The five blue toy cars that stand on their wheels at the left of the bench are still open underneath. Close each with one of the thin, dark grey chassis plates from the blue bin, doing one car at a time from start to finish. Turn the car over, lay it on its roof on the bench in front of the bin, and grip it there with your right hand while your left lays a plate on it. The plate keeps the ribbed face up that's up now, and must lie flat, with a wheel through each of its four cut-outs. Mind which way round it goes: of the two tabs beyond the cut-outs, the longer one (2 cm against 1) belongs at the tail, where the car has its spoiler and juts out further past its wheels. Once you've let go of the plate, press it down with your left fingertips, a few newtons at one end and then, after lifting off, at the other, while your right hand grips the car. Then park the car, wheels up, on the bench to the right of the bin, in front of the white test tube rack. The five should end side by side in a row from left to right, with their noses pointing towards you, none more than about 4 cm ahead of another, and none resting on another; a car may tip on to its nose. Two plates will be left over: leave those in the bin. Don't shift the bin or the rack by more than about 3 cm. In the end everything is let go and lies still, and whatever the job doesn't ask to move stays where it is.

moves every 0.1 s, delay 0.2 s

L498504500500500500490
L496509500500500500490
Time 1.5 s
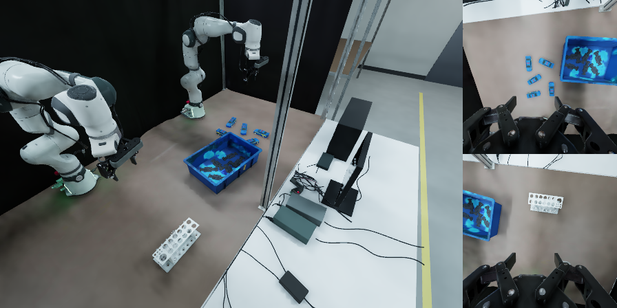C542 R395650392497600508454506412088e291588444 L531640591498600506436503423088e438586660

L489521501500500500490
L483532501499499499500
L473547502
L462557504498498499500
L454563506497498498500
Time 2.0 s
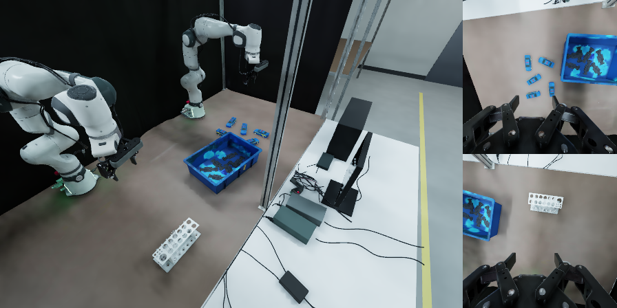C542 R395650392497600508454506412088e291588444 L531646591497600506436503423078e438586660

L449566508497497498500
L448566509497497498500
L448566510496497498500
L449565509496497498500
L450565508496497498500
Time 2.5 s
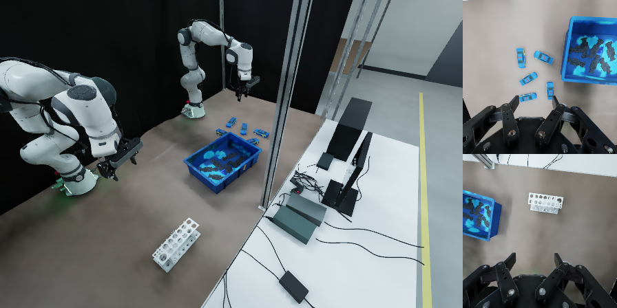C542 R395650392497600508454506412088e291588444 L519674592497600506437503423078e429584663

L451565508496497498500
L452564507496497498500
L453564506496497498500
L454563506497496498500
L456563505497496499500
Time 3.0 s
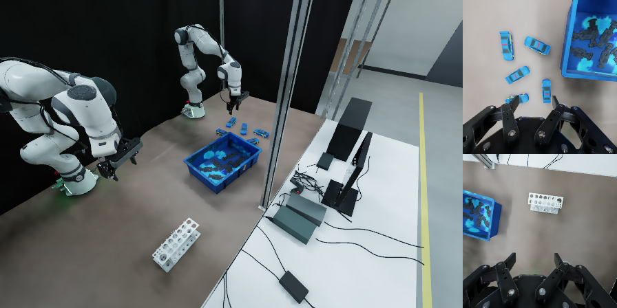C542 R395650392497600508454506412088e291588444 L505699594498600504438502422078e424583665

L459564503497497499500
L465561500497497500500
L471558498497497500500
L479546497498498501500
L486536496
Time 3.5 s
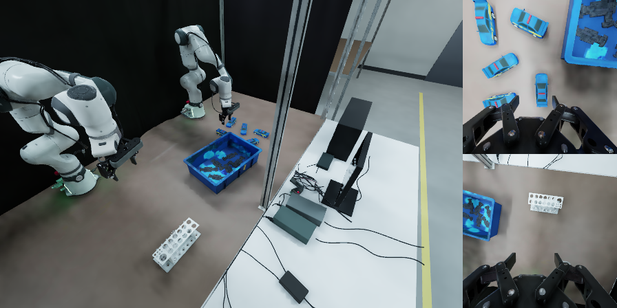C542 R395650392497600508454506412088e291588444 L489726597500600501440501420078e426584662

L493521496
L497510495
L499503496
L500499496
L500498496
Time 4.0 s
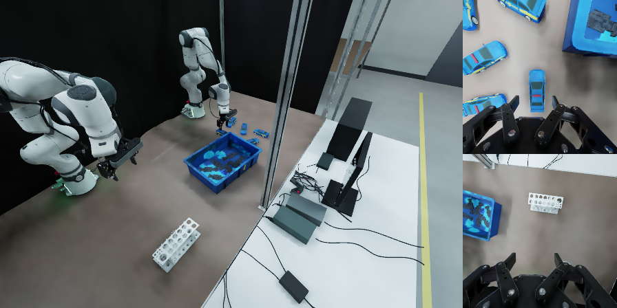C542 R395650392497600508454506412088e291588444 L485738597498600500441499419078e434585657

L500498496
L499498496
L499499497
L499499498
hold
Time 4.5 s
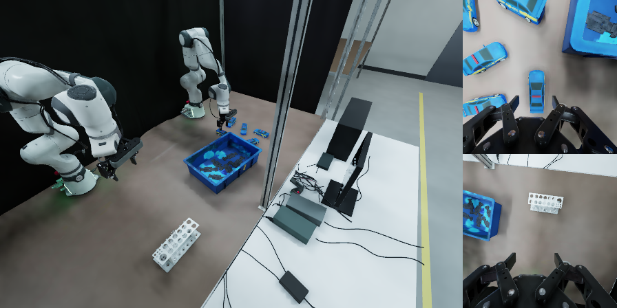C542 R395650392497600509454506412088e291588444 L485737596499600500441500419078e434585657

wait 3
R501501503500499499500 L500503502
R502501506 L500507503
R506503516501496496500 L500519504
R510504525501494493500 L500531505
R513506539502490490500 L499541505
